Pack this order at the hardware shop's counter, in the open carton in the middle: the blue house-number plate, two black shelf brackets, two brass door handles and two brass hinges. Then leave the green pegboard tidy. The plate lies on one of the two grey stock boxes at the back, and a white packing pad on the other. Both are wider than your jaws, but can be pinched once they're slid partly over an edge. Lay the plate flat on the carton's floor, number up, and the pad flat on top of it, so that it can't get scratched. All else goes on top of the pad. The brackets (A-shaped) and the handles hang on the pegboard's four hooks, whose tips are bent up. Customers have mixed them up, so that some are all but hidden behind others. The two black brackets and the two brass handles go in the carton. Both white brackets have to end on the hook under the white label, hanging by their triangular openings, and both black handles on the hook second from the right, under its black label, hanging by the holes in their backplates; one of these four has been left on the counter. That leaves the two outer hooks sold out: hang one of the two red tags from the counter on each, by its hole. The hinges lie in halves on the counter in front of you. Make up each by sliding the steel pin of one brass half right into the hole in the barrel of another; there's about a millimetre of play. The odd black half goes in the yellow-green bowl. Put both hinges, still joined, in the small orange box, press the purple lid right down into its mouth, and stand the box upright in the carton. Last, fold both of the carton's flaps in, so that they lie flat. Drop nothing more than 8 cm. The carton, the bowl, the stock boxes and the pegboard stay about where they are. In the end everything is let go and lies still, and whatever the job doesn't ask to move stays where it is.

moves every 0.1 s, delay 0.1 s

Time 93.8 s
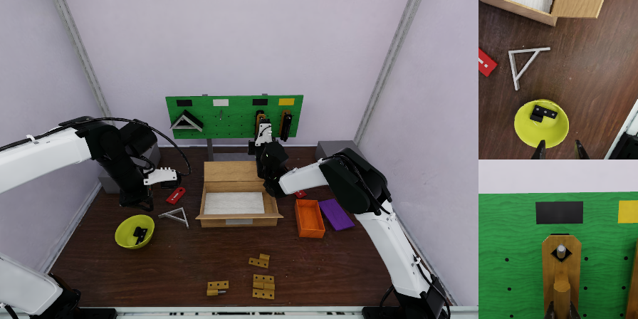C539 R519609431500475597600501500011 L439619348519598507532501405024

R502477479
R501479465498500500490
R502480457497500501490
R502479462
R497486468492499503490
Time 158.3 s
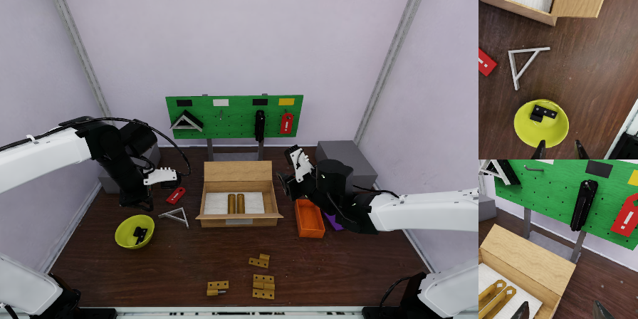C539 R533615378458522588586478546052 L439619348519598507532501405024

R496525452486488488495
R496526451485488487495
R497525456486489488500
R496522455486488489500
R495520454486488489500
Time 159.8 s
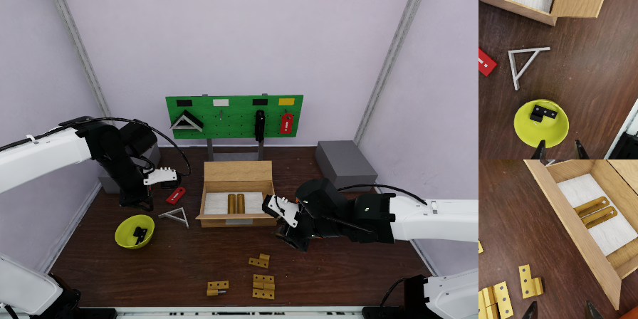C539 R524637337445573540544485588038 L439619348519598507532501405024

R492529492488486491500
R494523494492489495500
R495517494495491497500
R495516495496493498500
R496515498497495499500
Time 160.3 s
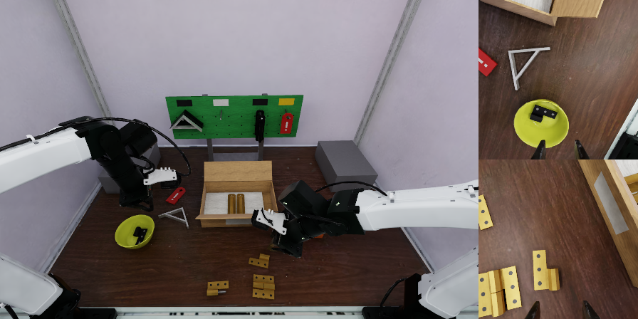C539 R522649334450584522531493595035 L439619348519598507532501405024

R495511500498496500500
R494507501500496501500
R494506501500496502500
R494506501500497501500
R494507501500497501500
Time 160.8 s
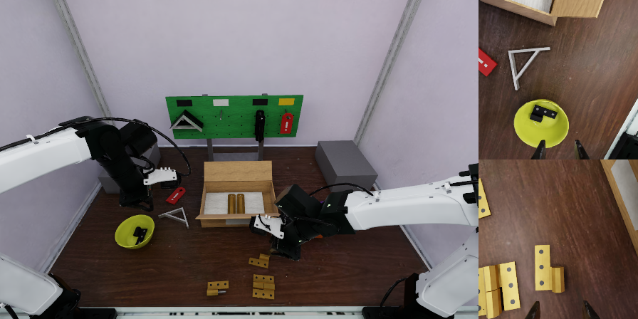C539 R522654334452586517526496596035 L439619348519598507532501405024

R495506501
R495502501
R495499502
R496498502
R496498502
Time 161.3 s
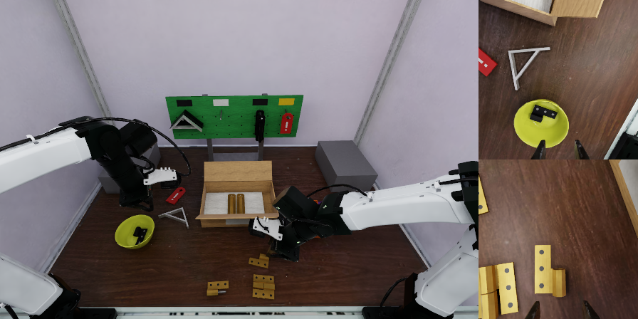C539 R522656334453587515525497597035 L439619348519598507532501405024

R496498501
R497498501
R498499500
hold
hold
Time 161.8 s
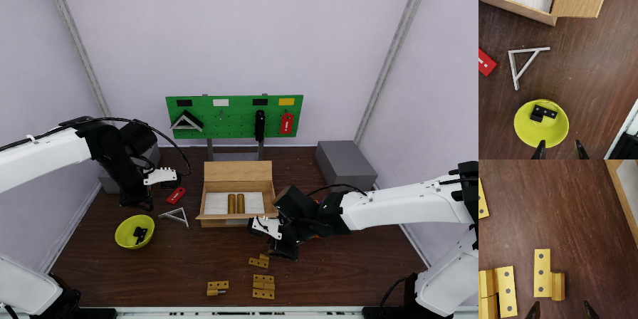C539 R521655334451586516524496597035 L439619348519598507532501405024

hold
hold
R500509499
R499515499
R499520498
R501519496
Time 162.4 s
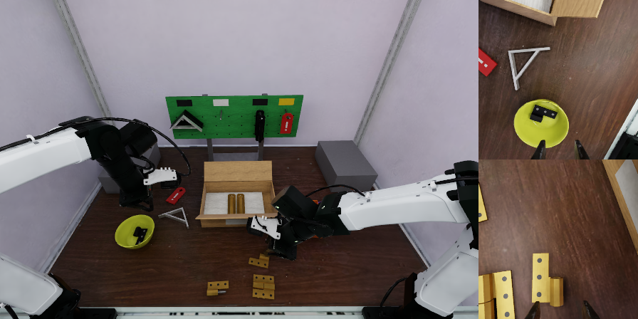C539 R519656335450585516524496597035 L439619348519598507532501405024

R504518494
R505516495
R505517495
R506519494
R506519494
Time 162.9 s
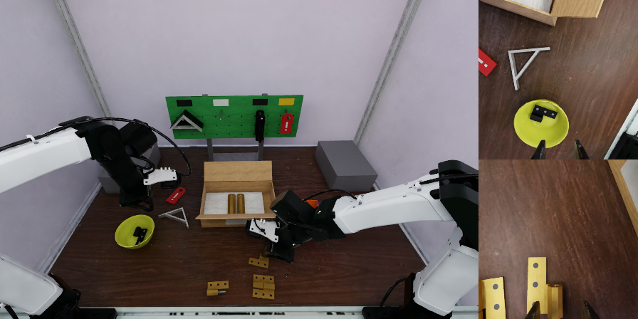C539 R519660336450585517524495597035 L439619348519598507532501405024

R506518494
R506514495
R506511494
R507508494
R507508494
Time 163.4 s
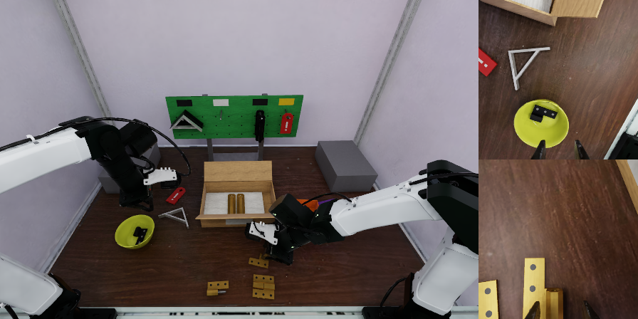C539 R518663336449585517524495597035 L439619348519598507532501405024

R508509493498501498500
R508509493498501498500
R507507494498501498500
R503503497
hold
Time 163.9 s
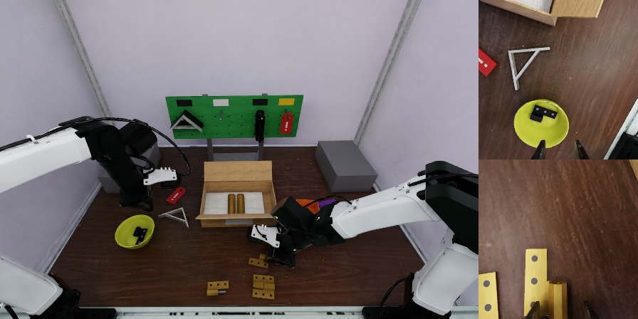C539 R520665334451586516524496597035 L439619348519598507532501405024

hold
R500500499500500500466
R500500499500500500466
R500500500500500500482
R500500500500500499487
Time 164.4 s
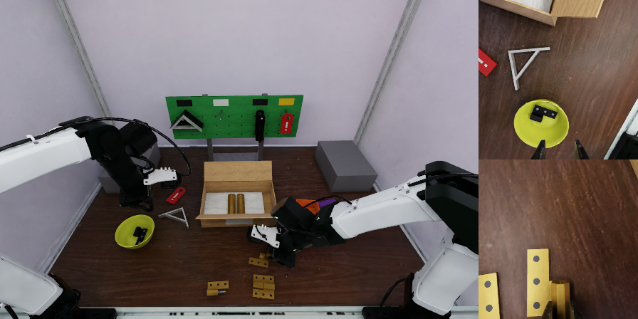C539 R520665334451586516525497597015 L439619348519598507532501405024

R500500500500500499487
R501500500500500500487
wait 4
R500476500
R500452500
R491455488500495500490
R476463480501491502490
R473483473501489502490
